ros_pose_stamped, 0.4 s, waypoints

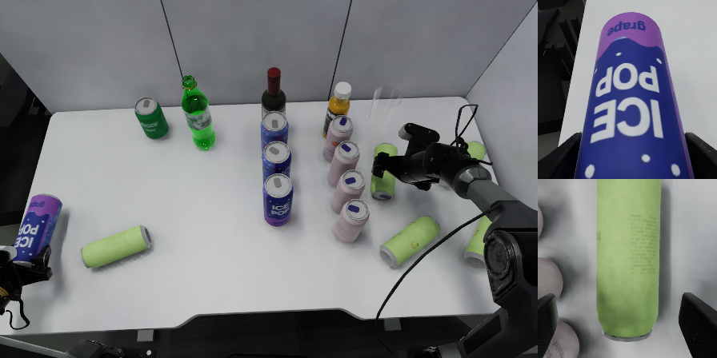R 409 -285 92, 38 11 -92, -24 -95 -22, 80. L 247 535 67, 82 4 -57, -3 -99 -10, 65. Camera -3 11 870, 46 -1 -89, -2 -100 0
right_pose: {position: {x: 0.4094, y: -0.2847, z: 0.0925}, orientation: {x: -0.969, y: 0.138, z: -0.186, w: 0.086}}
right_gripper: {position: 0.0796}
left_pose: {position: {x: 0.2470, y: 0.5345, z: 0.0671}, orientation: {x: -0.884, y: 0.036, z: -0.464, w: 0.039}}
left_gripper: {position: 0.0650}

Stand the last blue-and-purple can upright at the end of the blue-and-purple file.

right_pose: {position: {x: 0.4092, y: -0.2847, z: 0.0925}, orientation: {x: -0.969, y: 0.138, z: -0.185, w: 0.086}}
right_gripper: {position: 0.0802}
left_pose: {position: {x: 0.2811, y: 0.4525, z: 0.1300}, orientation: {x: -0.847, y: 0.229, z: -0.447, w: 0.177}}
left_gripper: {position: 0.0495}
